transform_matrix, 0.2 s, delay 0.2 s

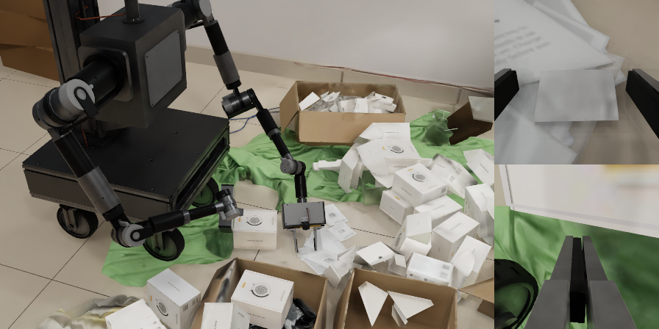R 276 53 70, -16 57 -81, 23 -77 -59, 0. L 572 43 18, 30 -62 -72, -91 -42 -2, 62. Camera 874 -1413 1387, -28 78 -56, 94 34 0
right matrix: 0.960 0.229 -0.161 0.276 0.279 -0.775 0.567 0.053 0.005 -0.589 -0.808 0.070; gripper: 0.000
left matrix: 0.289 -0.910 0.299 0.572 -0.664 -0.415 -0.622 0.043 0.690 -0.019 -0.724 0.018; gripper: 0.062

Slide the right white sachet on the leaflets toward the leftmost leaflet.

right matrix: 0.960 0.229 -0.160 0.276 0.280 -0.775 0.567 0.053 0.006 -0.589 -0.808 0.070
left matrix: 0.291 -0.909 0.300 0.573 -0.663 -0.417 -0.622 0.043 0.690 -0.018 -0.723 0.018; gripper: 0.051
